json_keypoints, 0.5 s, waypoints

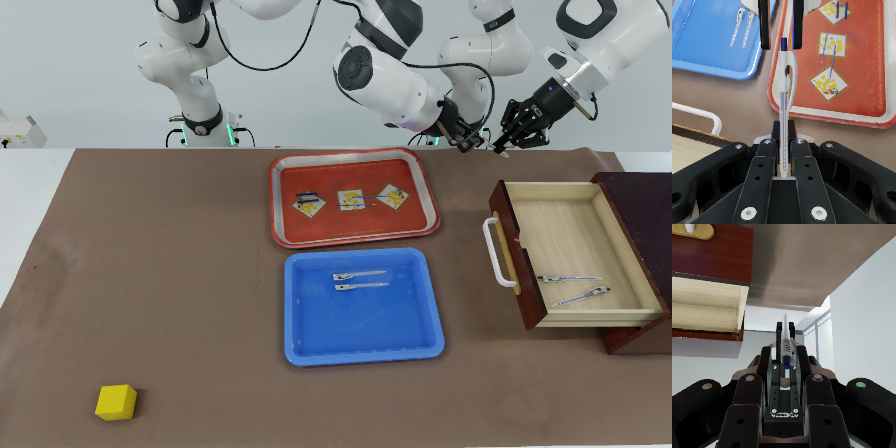R 409 273 290, -20 77 -61, -97 -25 0, 20. L 389 343 248, 15 -59 -79, -97 -25 0, 9. Camera 1049 -38 875, -59 3 -81, 2 100 2
{"right": {"points": [433.4, 181.2, 362.9, 428.6, 278.6, 290.2, 389.8, 268.3, 290.1]}, "left": {"points": [371.1, 414.0, 342.5, 375.4, 339.3, 247.6, 403.4, 346.5, 247.6]}}

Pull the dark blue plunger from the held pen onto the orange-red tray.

{"right": {"points": [432.6, 181.2, 365.2, 426.5, 278.7, 293.1, 389.6, 269.1, 293.2]}, "left": {"points": [371.0, 414.0, 342.5, 379.6, 340.3, 247.5, 399.3, 345.5, 247.6]}}
